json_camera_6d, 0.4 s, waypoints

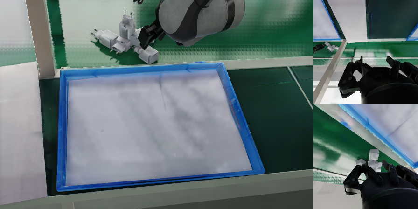R -13 -169 1058, -37 39 84, -70 48 -53, 58. L -518 -193 549, -14 24 96, -98 6 -16, 88. Camera 706, 8 -69 -72
{"right": {"position": [-0.013, -0.169, 1.058], "rotation": [0.612, 0.786, -0.093, -0.697, 0.480, -0.532], "gripper": 0.058}, "left": {"position": [-0.518, -0.193, 0.549], "rotation": [0.097, 0.968, -0.230, -0.985, 0.060, -0.163], "gripper": 0.088}}

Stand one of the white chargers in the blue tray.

{"right": {"position": [-0.027, -0.143, 1.096], "rotation": [0.621, 0.778, -0.094, -0.691, 0.487, -0.534], "gripper": 0.058}, "left": {"position": [-0.518, -0.193, 0.549], "rotation": [0.097, 0.968, -0.230, -0.985, 0.060, -0.163], "gripper": 0.088}}
